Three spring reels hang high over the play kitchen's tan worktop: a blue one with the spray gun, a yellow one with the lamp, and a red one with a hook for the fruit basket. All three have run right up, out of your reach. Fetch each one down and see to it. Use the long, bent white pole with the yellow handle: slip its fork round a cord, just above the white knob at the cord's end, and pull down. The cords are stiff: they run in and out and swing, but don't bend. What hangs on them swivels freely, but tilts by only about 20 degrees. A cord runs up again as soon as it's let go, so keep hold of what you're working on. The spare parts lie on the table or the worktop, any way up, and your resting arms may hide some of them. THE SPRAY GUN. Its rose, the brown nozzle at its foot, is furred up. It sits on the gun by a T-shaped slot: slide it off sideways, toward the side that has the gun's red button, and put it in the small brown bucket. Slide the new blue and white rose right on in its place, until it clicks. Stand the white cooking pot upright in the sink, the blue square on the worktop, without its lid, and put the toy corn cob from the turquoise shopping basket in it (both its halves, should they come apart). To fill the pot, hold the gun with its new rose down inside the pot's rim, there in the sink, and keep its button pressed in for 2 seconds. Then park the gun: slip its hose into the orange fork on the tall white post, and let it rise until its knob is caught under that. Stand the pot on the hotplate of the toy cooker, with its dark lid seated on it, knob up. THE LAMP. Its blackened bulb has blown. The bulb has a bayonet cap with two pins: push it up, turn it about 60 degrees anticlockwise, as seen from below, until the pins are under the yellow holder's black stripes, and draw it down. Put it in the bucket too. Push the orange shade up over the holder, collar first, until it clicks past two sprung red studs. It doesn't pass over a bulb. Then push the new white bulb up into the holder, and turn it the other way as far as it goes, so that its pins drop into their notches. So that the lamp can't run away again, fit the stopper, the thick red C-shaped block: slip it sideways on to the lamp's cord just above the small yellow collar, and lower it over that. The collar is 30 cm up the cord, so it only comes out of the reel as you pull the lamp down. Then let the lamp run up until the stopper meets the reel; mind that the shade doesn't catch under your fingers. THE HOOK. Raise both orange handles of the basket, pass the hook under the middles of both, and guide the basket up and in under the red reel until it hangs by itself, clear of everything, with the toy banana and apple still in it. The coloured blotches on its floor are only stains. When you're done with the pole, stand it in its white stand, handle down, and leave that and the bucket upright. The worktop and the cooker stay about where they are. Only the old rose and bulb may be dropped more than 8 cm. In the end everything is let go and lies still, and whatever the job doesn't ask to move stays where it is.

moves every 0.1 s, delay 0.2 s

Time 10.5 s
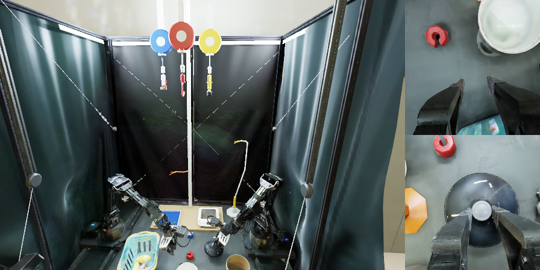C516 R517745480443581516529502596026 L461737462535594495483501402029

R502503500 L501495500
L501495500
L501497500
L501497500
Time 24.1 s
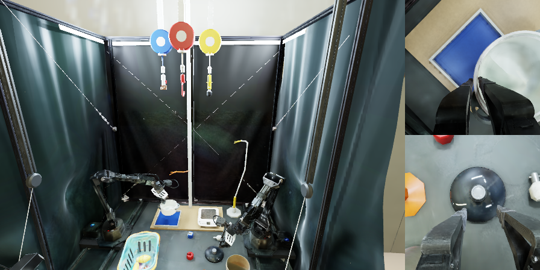C516 R525742479443580518529500596039 L428725553526593528575499434006

L493523512499495502495
L493520511499495503495
L493518509499496503495
L494516508499497502495
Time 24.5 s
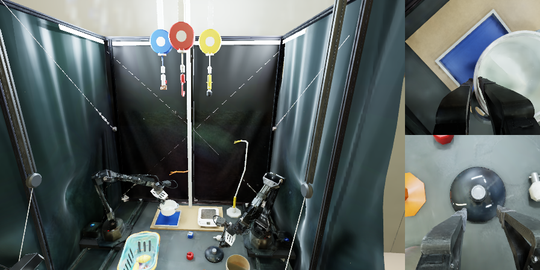C516 R525742479443580518529500596039 L427730557524593529578499438006

L494515508499497502495
L494515508499497502495
L494515508499497502495
L495514507499497502495
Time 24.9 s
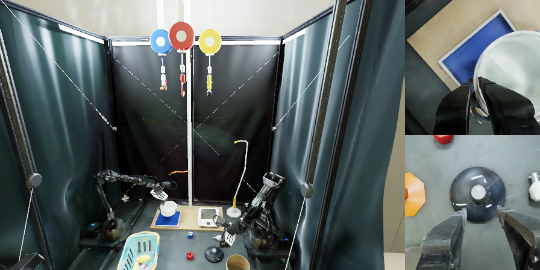C516 R525742479443580518529500596039 L426733559523593529580499440006

L495512504499497502495
L495509504499498502495
L496508503
L497508503
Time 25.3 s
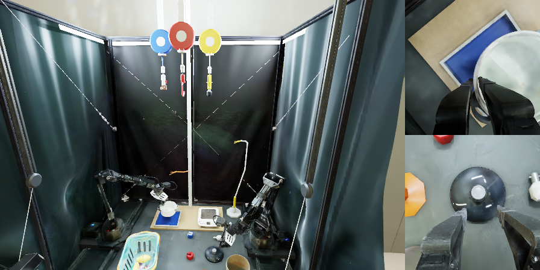C516 R525742479443580518529500596039 L425735560523593530581499441006

L497508502
L497508502
L497506502
L498503502
hold
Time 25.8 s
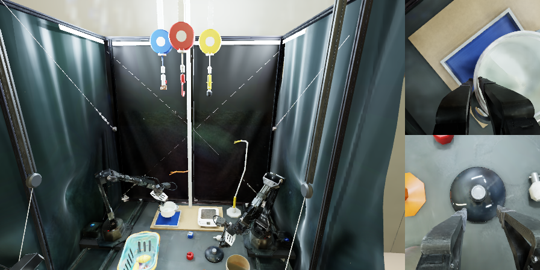C516 R525742479443580518529500596039 L424736561521593529581500442006

hold
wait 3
L501509500
L501517500
L501520500
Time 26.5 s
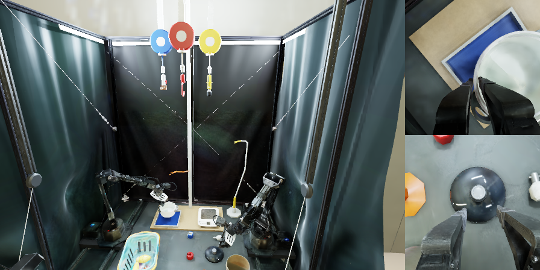C516 R525742479443580518529500596039 L424737561521593529582500442006

L501517500499501500495
L502514500
L501509500
L500508499
